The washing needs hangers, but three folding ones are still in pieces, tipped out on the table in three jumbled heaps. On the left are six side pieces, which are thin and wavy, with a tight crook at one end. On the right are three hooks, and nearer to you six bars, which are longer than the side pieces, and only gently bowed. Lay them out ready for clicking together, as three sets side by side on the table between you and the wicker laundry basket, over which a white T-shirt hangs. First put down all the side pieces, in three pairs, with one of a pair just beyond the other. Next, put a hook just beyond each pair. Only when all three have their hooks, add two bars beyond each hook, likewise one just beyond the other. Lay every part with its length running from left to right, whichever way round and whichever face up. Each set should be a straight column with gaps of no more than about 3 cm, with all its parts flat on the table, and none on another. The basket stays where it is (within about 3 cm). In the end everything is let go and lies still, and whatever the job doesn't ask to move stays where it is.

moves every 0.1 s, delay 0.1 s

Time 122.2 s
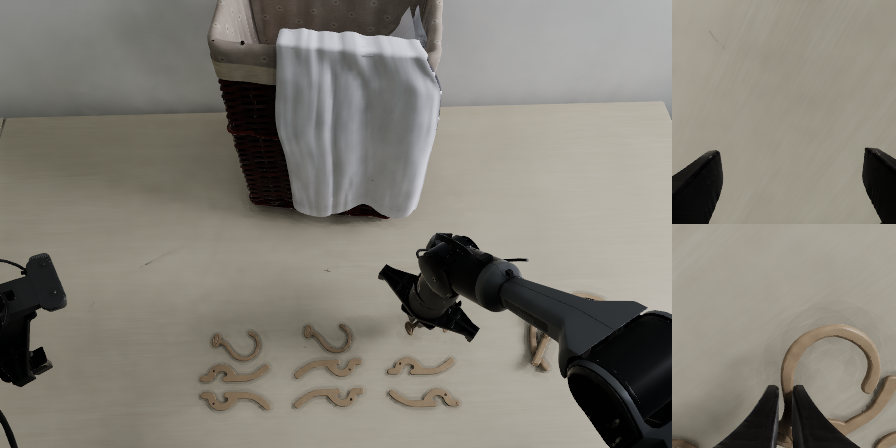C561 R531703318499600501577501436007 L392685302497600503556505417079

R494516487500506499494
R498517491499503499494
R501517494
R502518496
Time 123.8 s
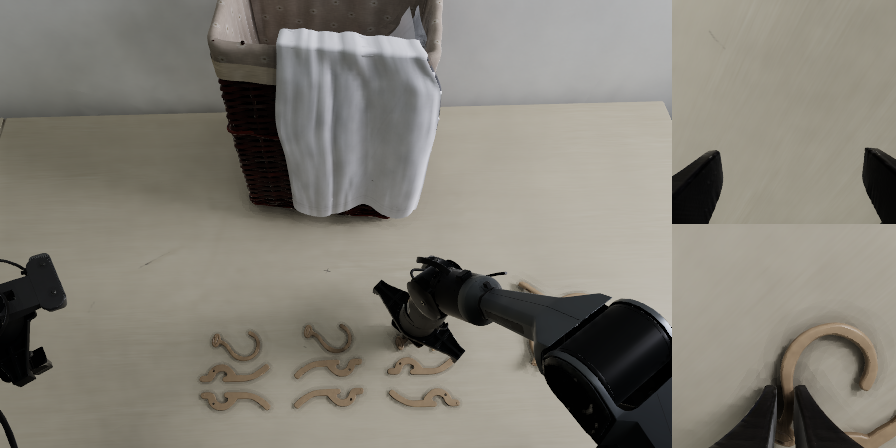C561 R530712315500600501572501431012 L392685302497600503556505417079

hold
hold
hold
R500486499
R501471499
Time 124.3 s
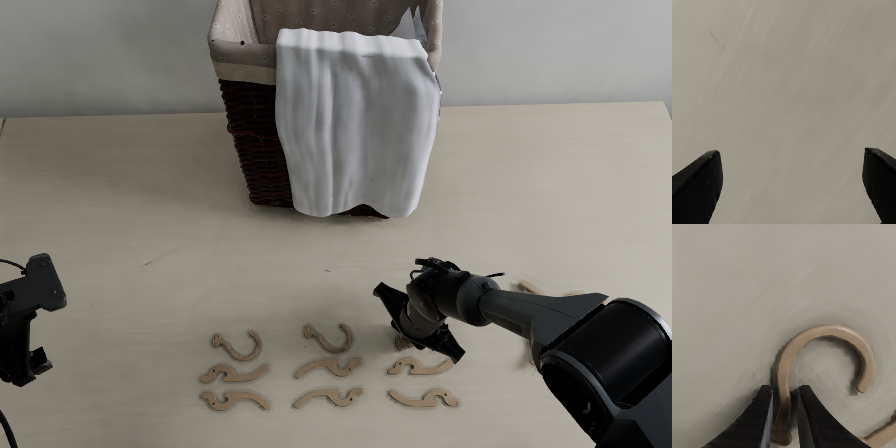C561 R530712315501600501573500431014 L392685302497600503556505417079

R505459500500496500500
R509454502501493500500
R518459505501485500520
R527465507501481500520
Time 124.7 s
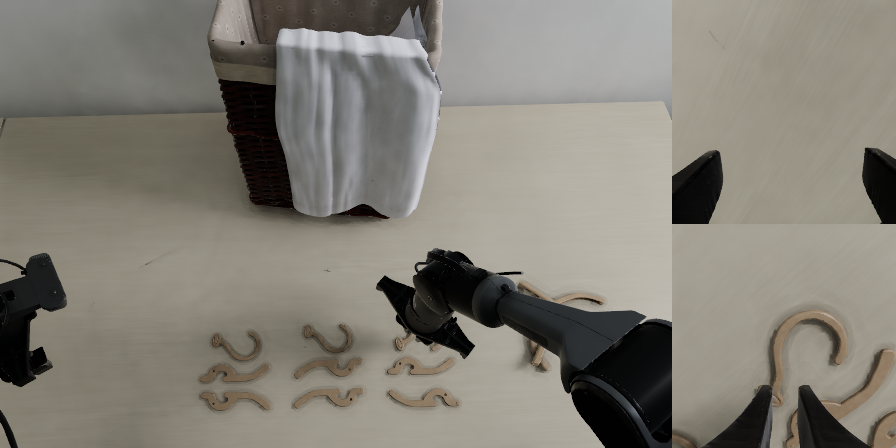C561 R532700314501600502577501436023 L392685302497600503556505417079

R533475508500477500511
R534483509500475500500
R534489508501474500500
R534492507501474500500
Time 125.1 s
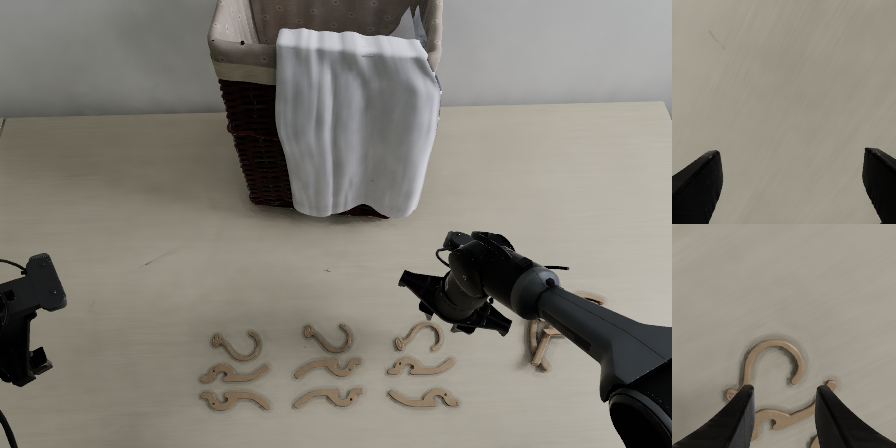C561 R543695317501600502591500459033 L392685302497600503556505417079

R534494505500474500500
R534495505500474500500
R534495505500475500500
R534494504500475500500
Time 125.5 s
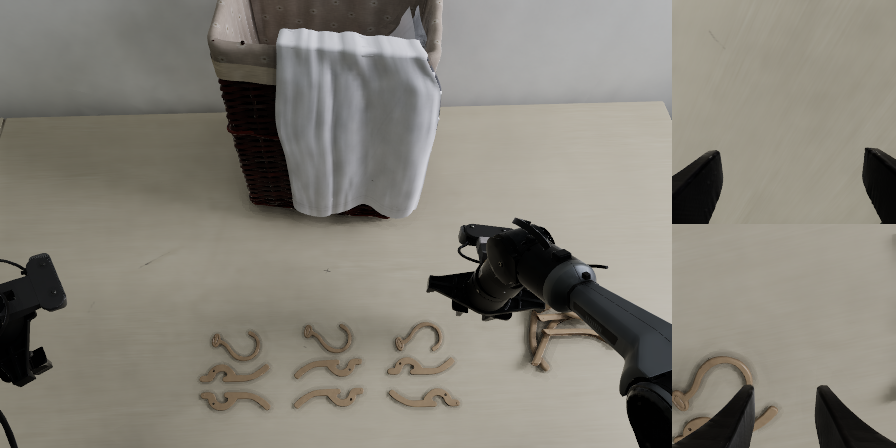C561 R554694320501600503599500487033 L392685302497600503556505417079

R534494504499475500500
R533494504499475500500
R533494505500475500500
R533493508500475501500
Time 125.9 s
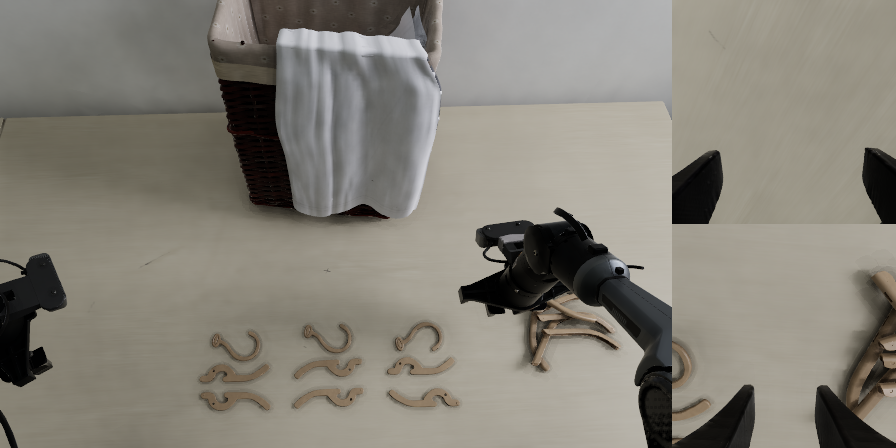C561 R565694320501600502599499511033 L392685302497600503556505417079

R533493509501474501500
R533494509500474501500
R532494509500475501500
R533494509500475501500
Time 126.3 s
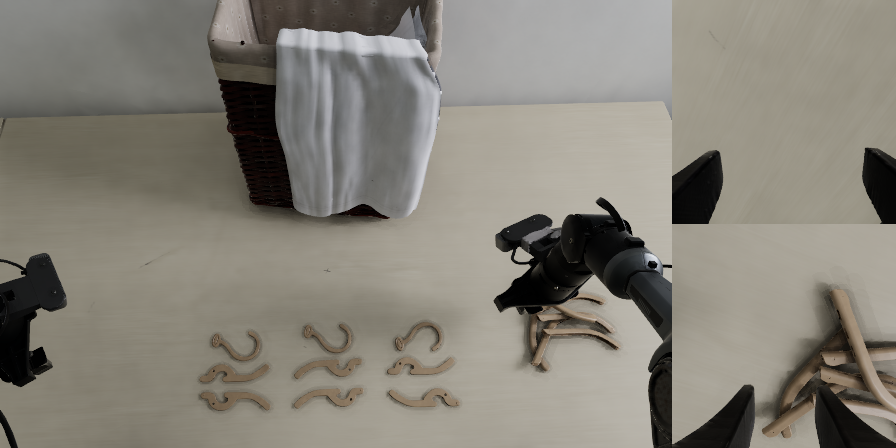C561 R577693323501600502591499542033 L392685302497600503556505417079

R521495507500483501500
R519495506500484501500
R518495506500486501500
R520495506500485501500
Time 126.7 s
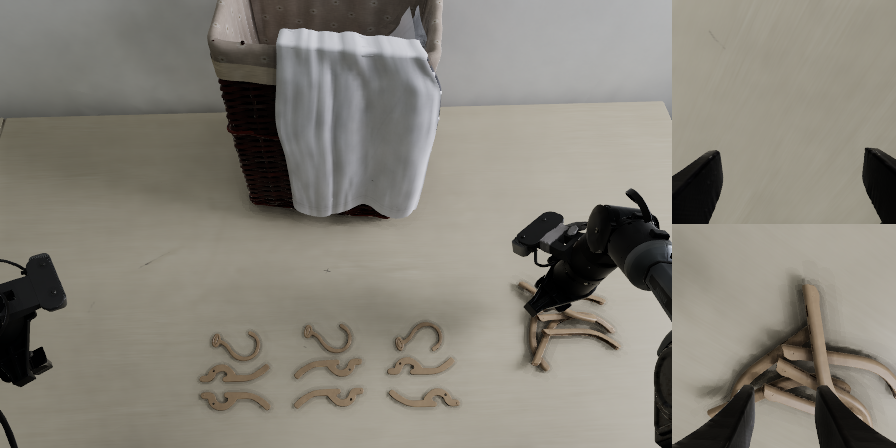C561 R585693324501600501580499560033 L392685302497600503556505417079

R514495505501490501500
R511495504501492501500
R510495504500493501500
R510495505500493501500
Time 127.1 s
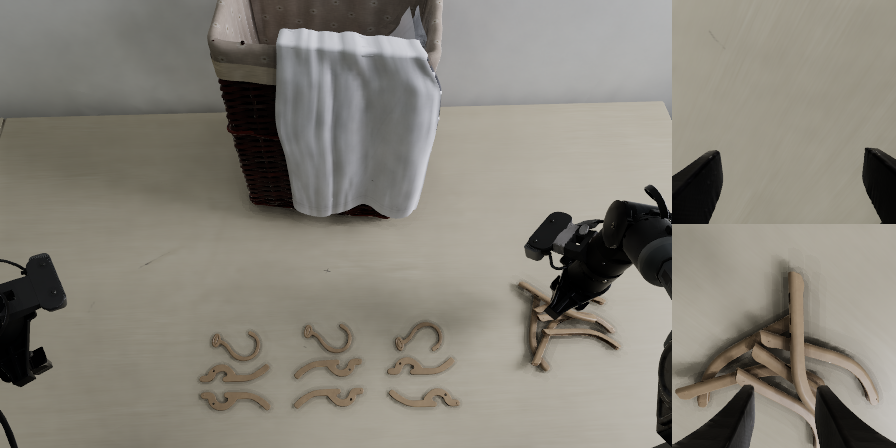C561 R590693325501600502573498568033 L392685302497600503556505417079

R510495504500493501500
R509496504500494501500
R510496504501494501500
R509495504501494501500
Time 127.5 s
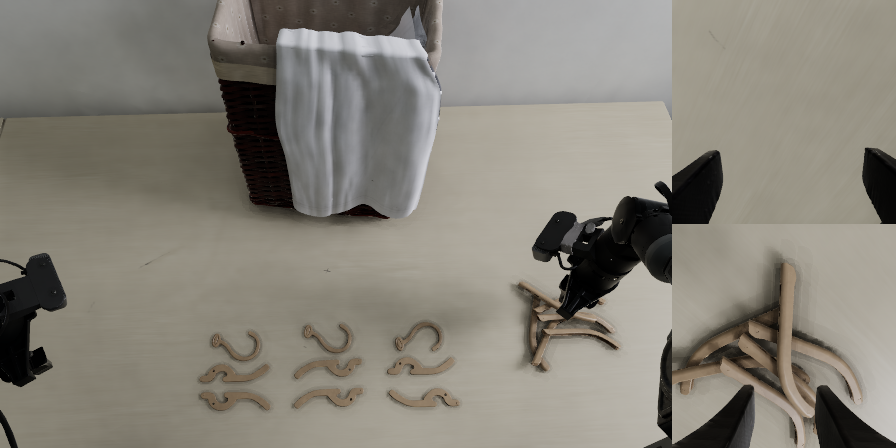C561 R592693325501600501568499573033 L392685302497600503556505417079

R507495503501496502500
R503495503
R501496502
R500496502
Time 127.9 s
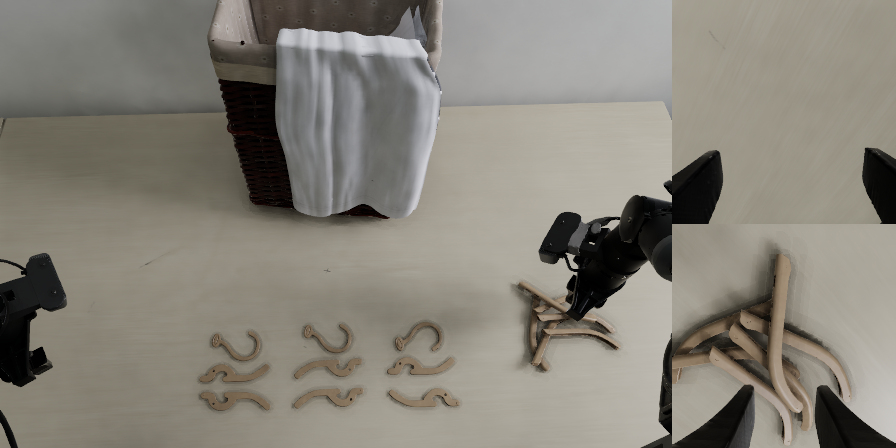C561 R594692326500600502564498577033 L392685302497600503556505417079

R500496502
R500496502
R500497502
R500498502
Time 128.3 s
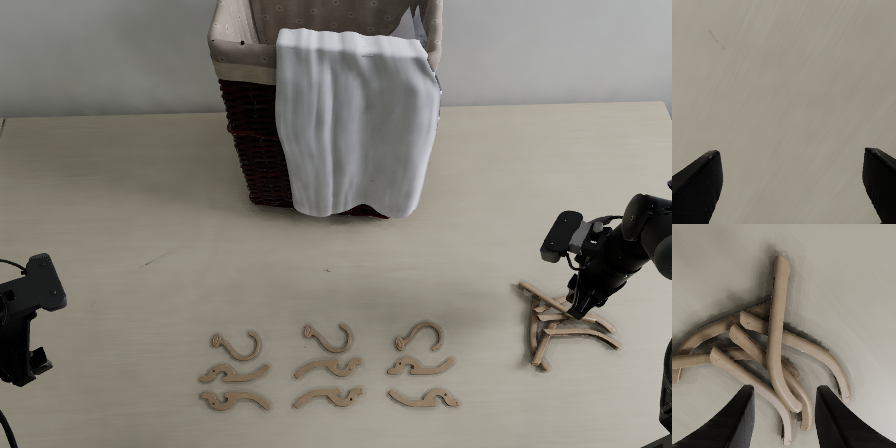C561 R594692326499600502565499576033 L392685302497600503556505417079

hold
hold
hold
hold
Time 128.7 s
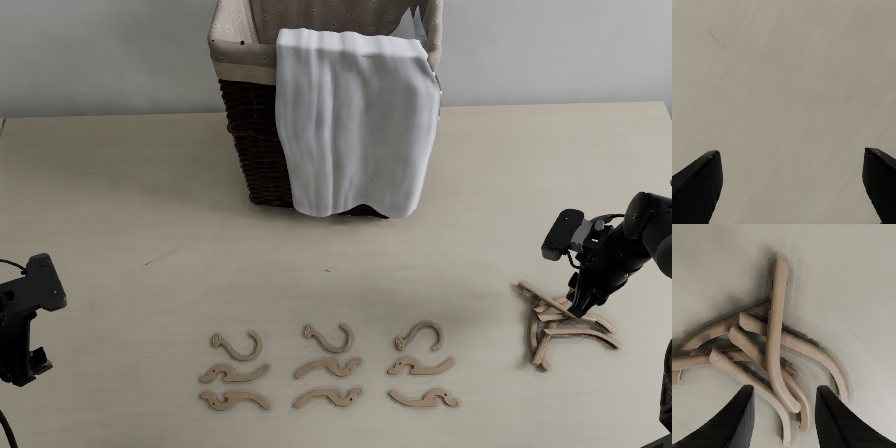C561 R594691326499600502565499576033 L392685302497600503556505417079

R502506497500494499490
R503512494500489499490
R505517492499485499494
R506521491500483499500
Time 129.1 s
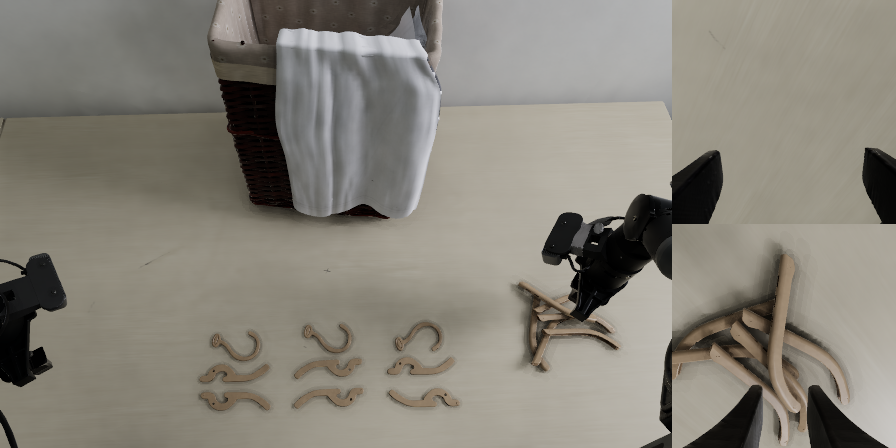C561 R595693325498600501560500580024 L392685302497600503556505417079

R506522491500483499500
R506522490500482499500
R504527493500488499500
R502533497501493499500
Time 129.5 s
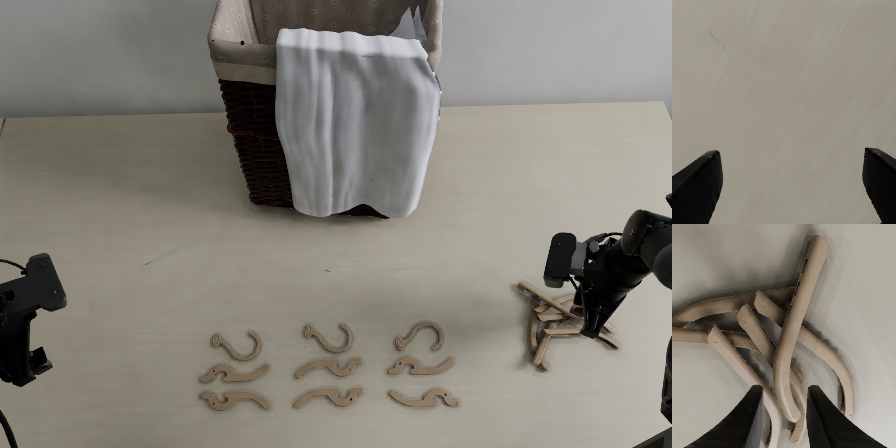C561 R597699322498600500544501590024 L392685302497600503556505417079

R501529499
R501521499
R501512499
R500508498
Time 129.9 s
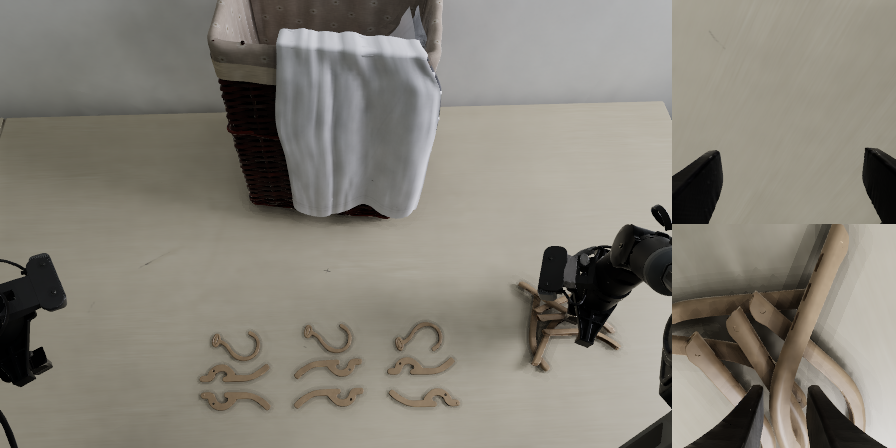C561 R597707322499600501540499591024 L392685302497600503556505417079

R499506498
R499504498
R499503498
R499503498
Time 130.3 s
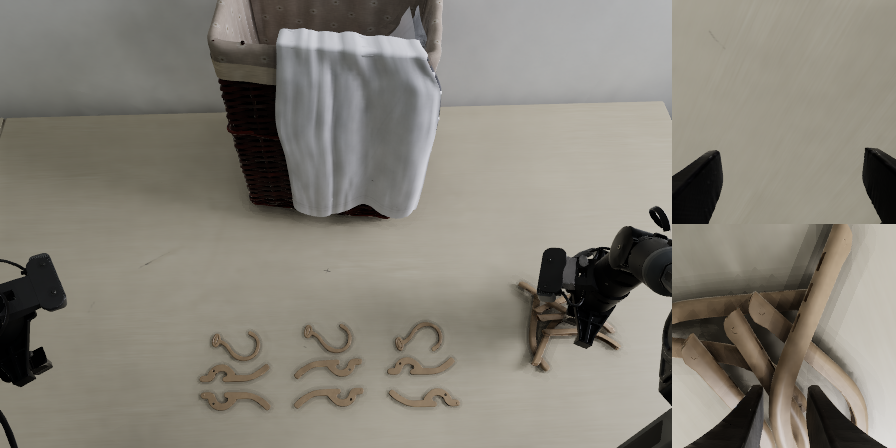C561 R597708322499600501540499592024 L392685302497600503556505417079

R499503498500500500486
R499502498500500500486
R499501499500500500493
R500500499
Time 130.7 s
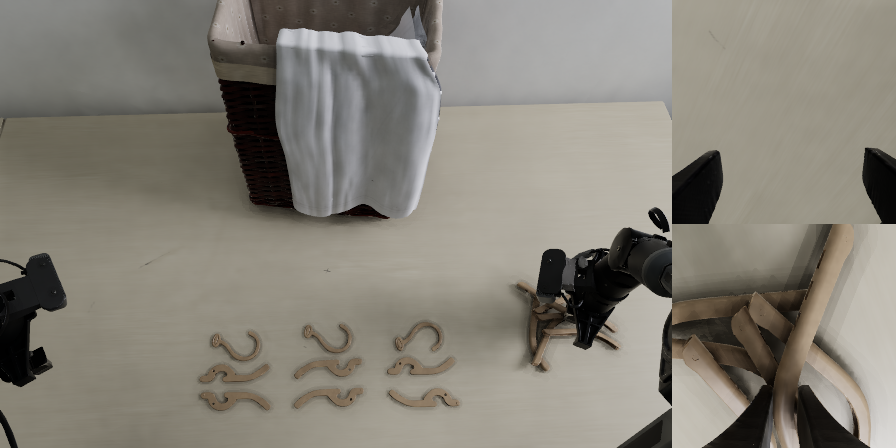C561 R597708322499600501540499591013 L392685302497600503556505417079

R500500499500500500487
R500500499499500500487
R500487498499500500488
R499474498
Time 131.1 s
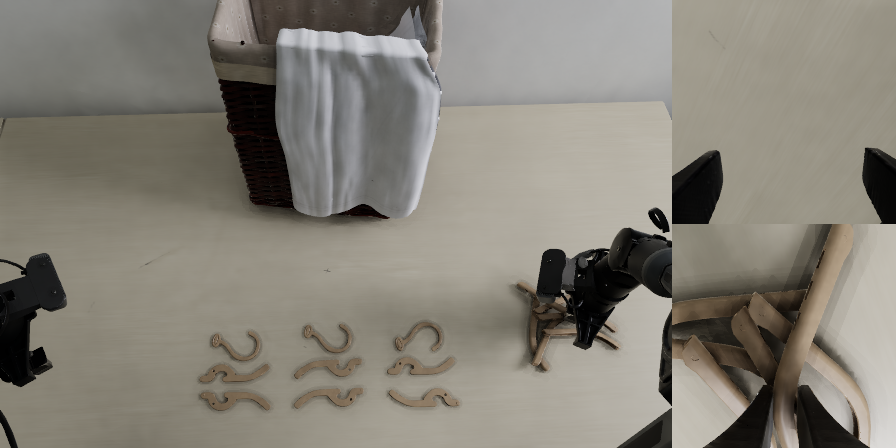C561 R597708322499600501540499591013 L392685302497600503556505417079

R500464499
R501459501
R501469503
R501481502
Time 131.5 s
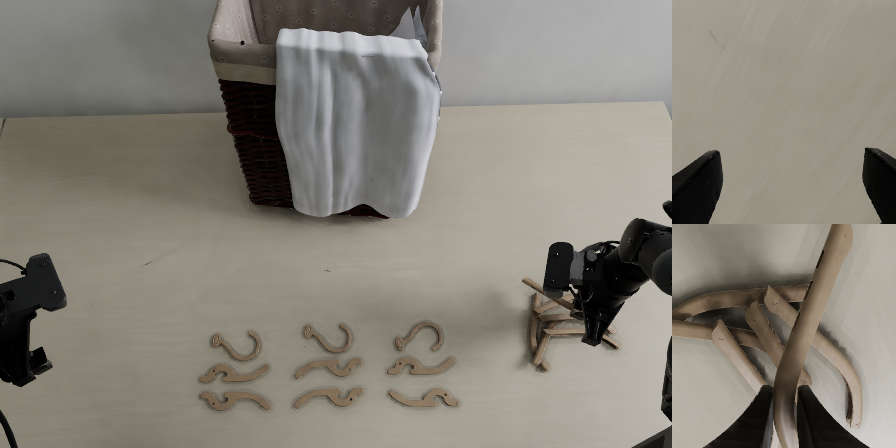C561 R597700321498600501540500592013 L392685302497600503556505417079

R501489502
R502492503
R502492504
R502492504
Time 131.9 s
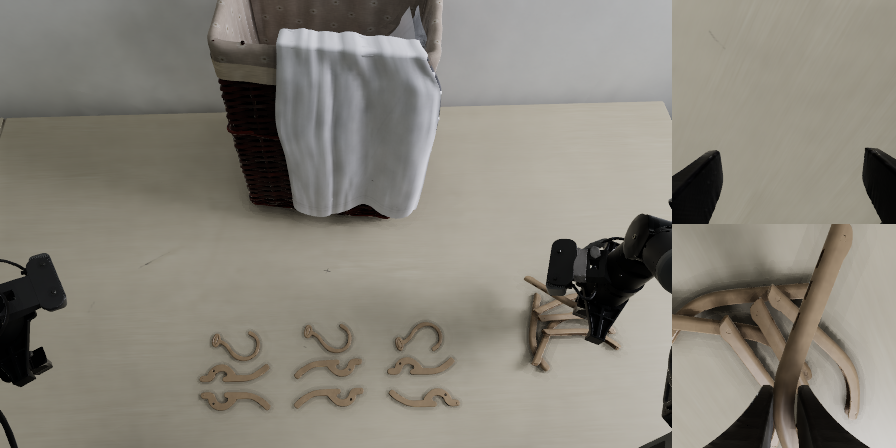C561 R597698321498600500540501592013 L392685302497600503556505417079

R502494503
R501496502
hold
hold
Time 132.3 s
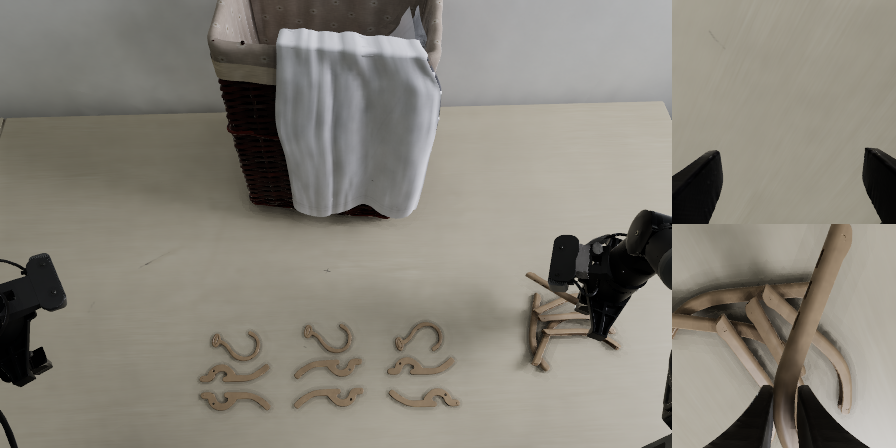C561 R597696322498600501540500591013 L392685302497600503556505417079

hold
hold
R486501500501498500490
R472501500501497501490
R460502499501496501490
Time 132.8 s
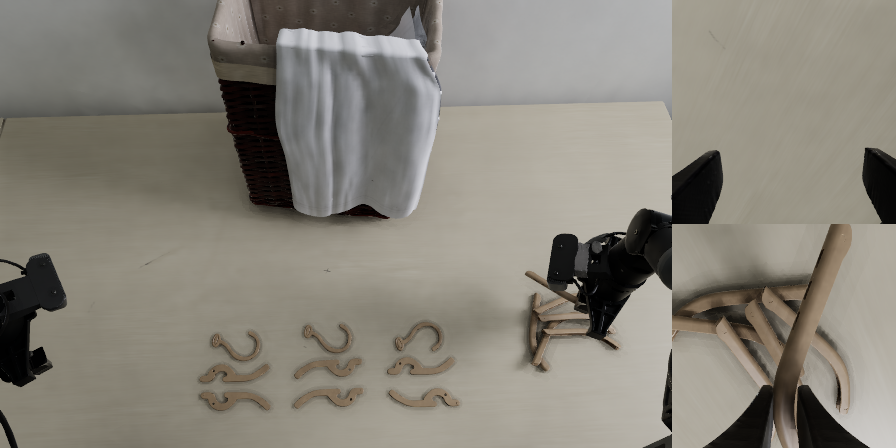C561 R595696322498600501540499592013 L392685302497600503556505417079

R456504498500496501490
R455504498500496501490
R456505499501496501490
R456505499501496502490
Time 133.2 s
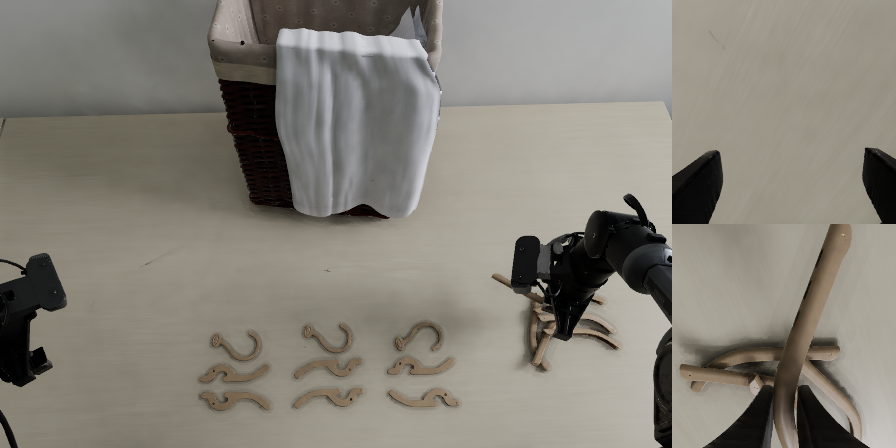C561 R580695322498600501533500594013 L392685302497600503556505417079

R456504499501496502490
R455504498501496502490
R455504498501497502490
R454504498501497502490
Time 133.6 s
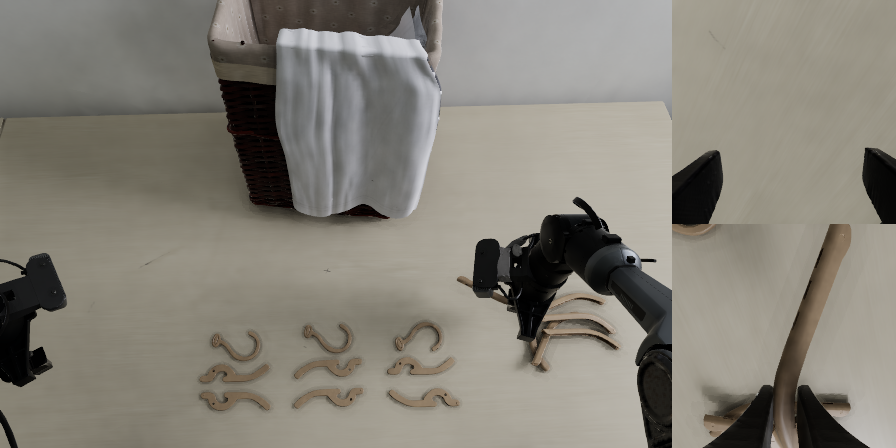C561 R568696321498600501528499596013 L392685302497600503556505417079

R455504498501497502490
R454504499501497503490
R454505501500497503490
R454504502501497503490
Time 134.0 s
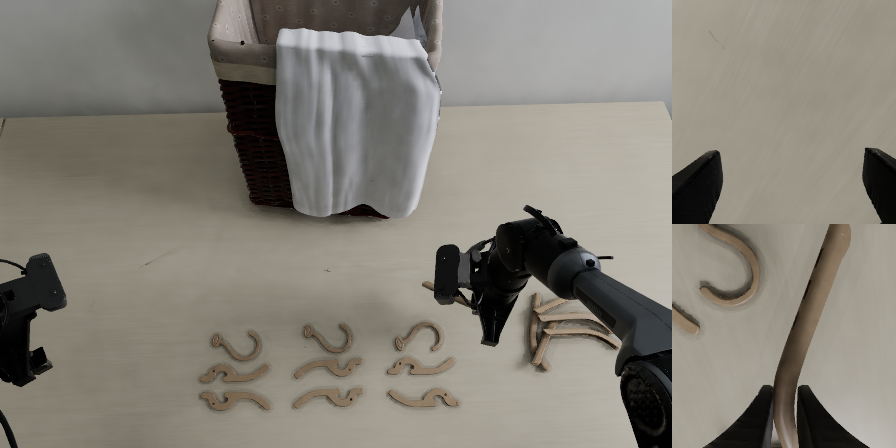C561 R554696320497600502522499597013 L392685302497600503556505417079

R454504502501497502490
R454504501501497502490
R453504502501497502490
R454504501500496502490
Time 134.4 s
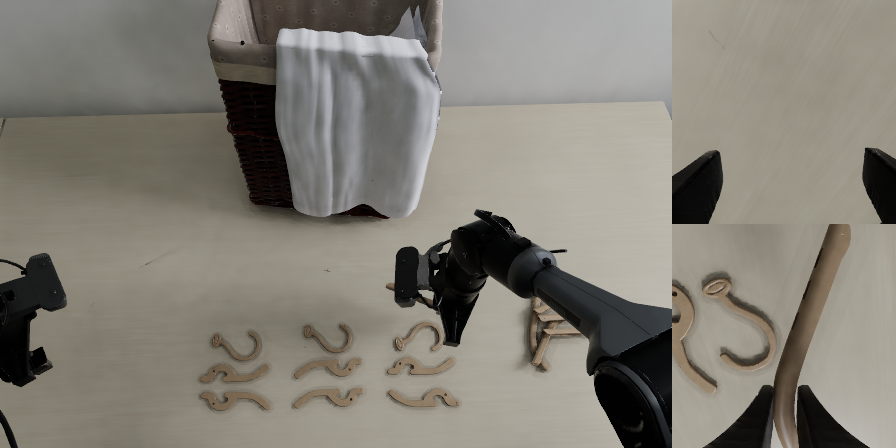C561 R540696320496600503518498598013 L392685302497600503556505417079

R455504501500496502490
R455504500500496502490
R455504498499496501490
R456504497499496501490
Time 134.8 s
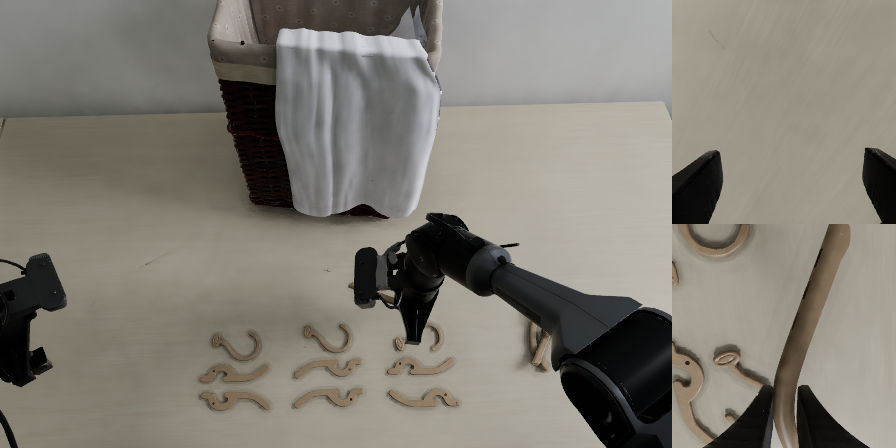C561 R525697321494600504512496599013 L392685302497600503556505417079

R456504497499496501490
R457504498499496501490
R457504498499496501490
R457504498499496500490
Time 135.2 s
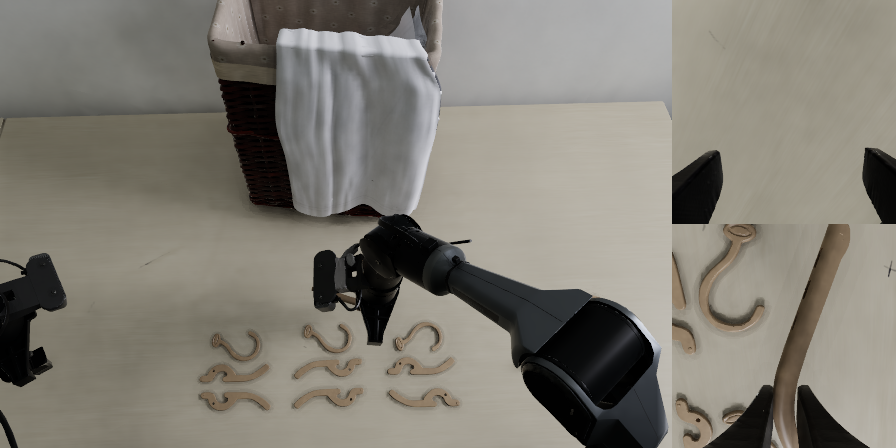C561 R511697321492600504507496600013 L392685302497600503556505417079

R457504497499496500490
R457504497500496500490
R457504497500496500490
R457505498500496500490
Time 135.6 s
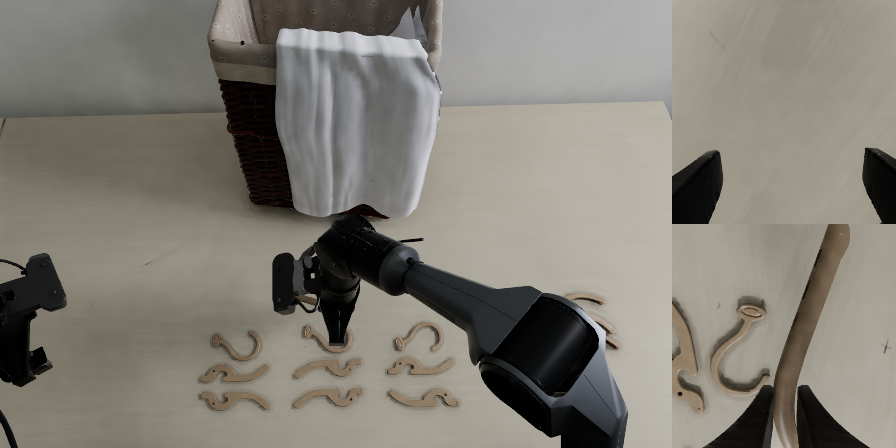C561 R496697320491600504502496600013 L392685302497600503556505417079

R458505498500495500490
R459506498500495500490
R459507498500495500490
R459510498500495500490
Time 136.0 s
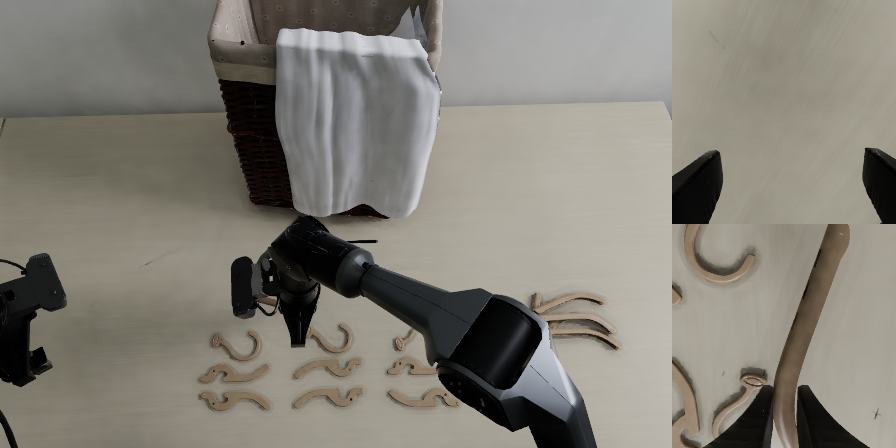C561 R482698320490599504497495600013 L392685302497600503556505417079

R461512498500496500490
R474511498500497500490
R481515499
R484518500500498500490
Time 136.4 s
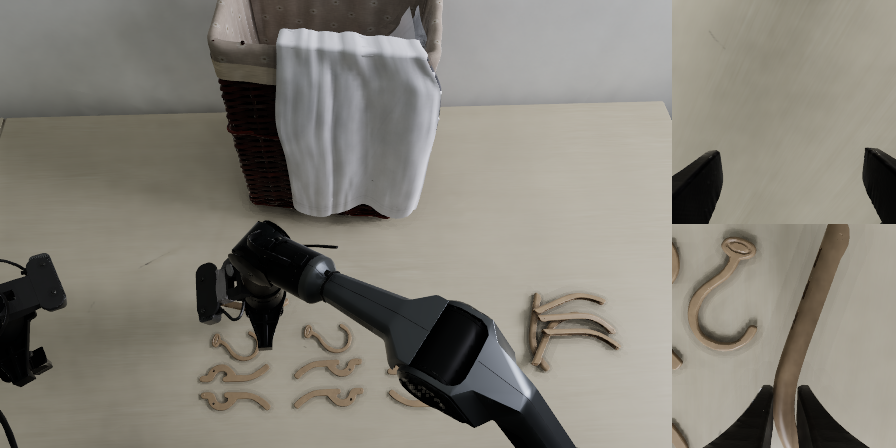C561 R470701319489599504492495600013 L392685302497600503556505417079

R484519500
R488517499
R493515499
R497514499500499499490
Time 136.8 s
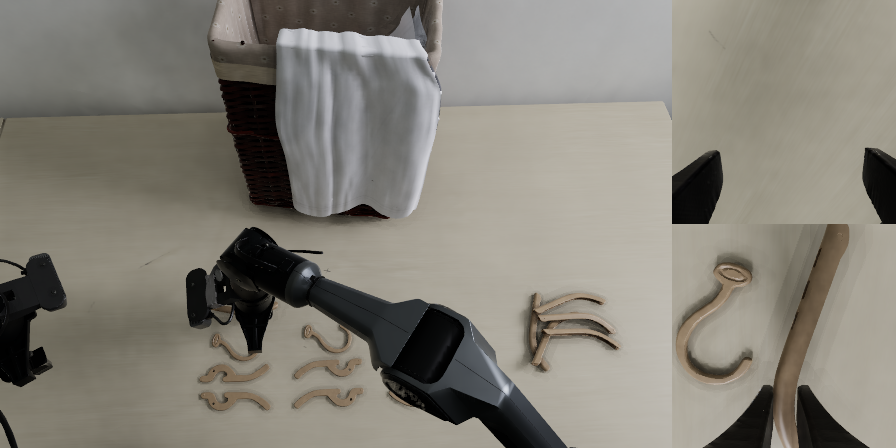C561 R466705320489599504491495599013 L392685302497600503556505417079

R498513500
R498513500
R498513500
R497511500
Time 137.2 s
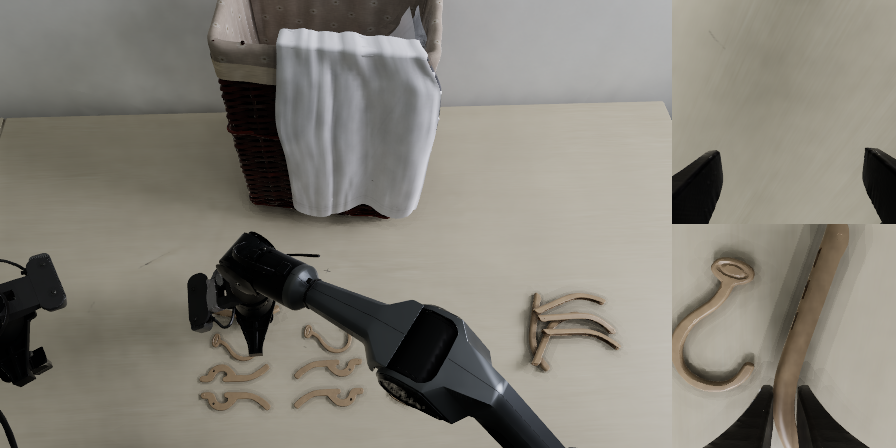C561 R466709319491600503491496599013 L392685302497600503556505417079

R497511500
R498511500
R499511499
R499509499
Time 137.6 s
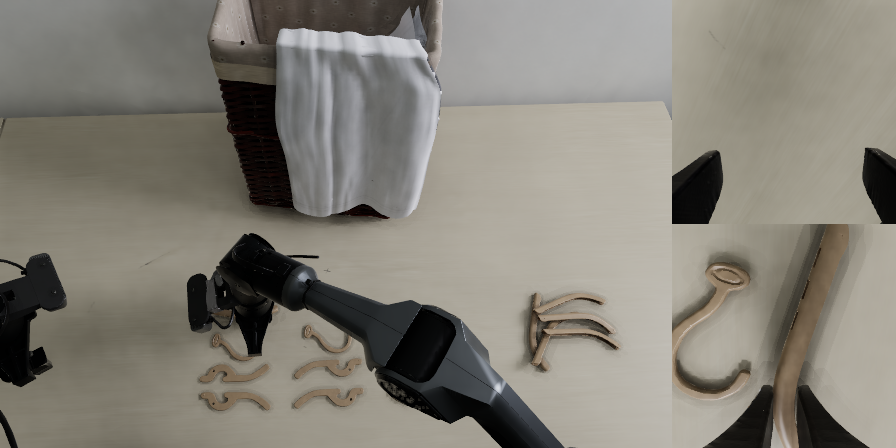C561 R466710320490599504491495599013 L392685302497600503556505417079

R500508499
R500508499
R500507499500499499514
R499505499500499499507
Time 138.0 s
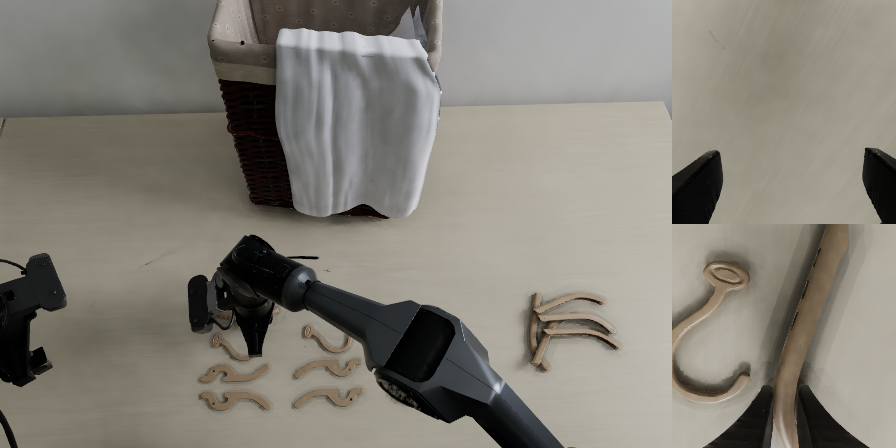C561 R466711319490599504491495599013 L392685302497600503556505417079

R499503499
hold
R499498501
R499497502
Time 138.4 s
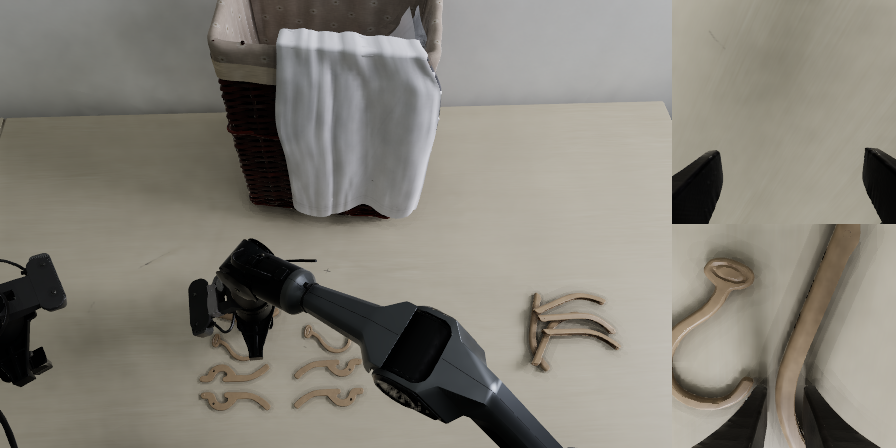C561 R466712319491600503490496599019 L392685302497600503556505417079

R499498501
hold
hold
hold
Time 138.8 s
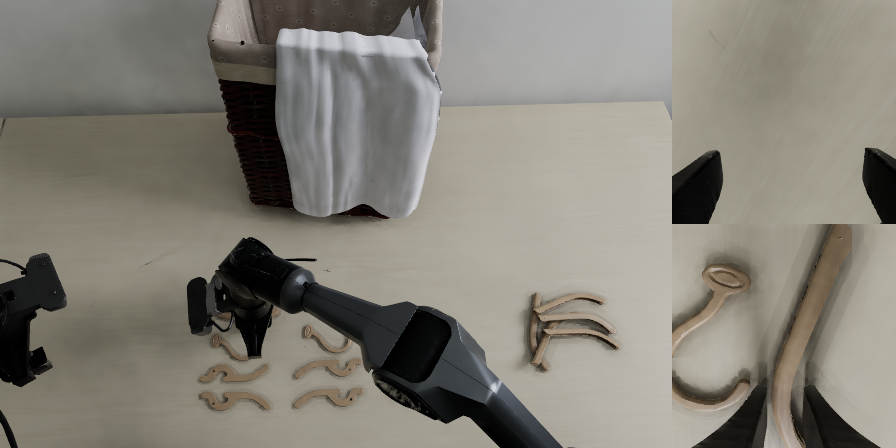C561 R465712319490599504490495599019 L392685302497600503556505417079

R508482500
R514463500500501501500
R528463501
R539471503500501500500
R543485504499501498500
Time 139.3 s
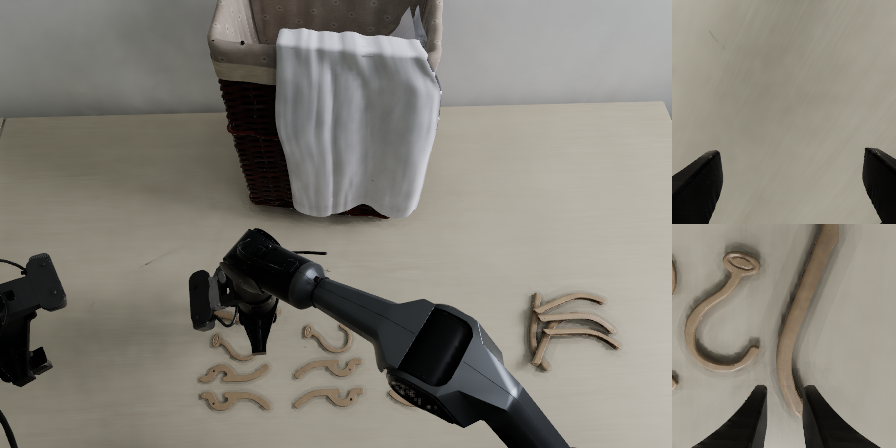C561 R470703319490599504490495599019 L392685302497600503556505417079

R544494505499501499515
R544496505499500500515
R542497505500500500508
R542498505
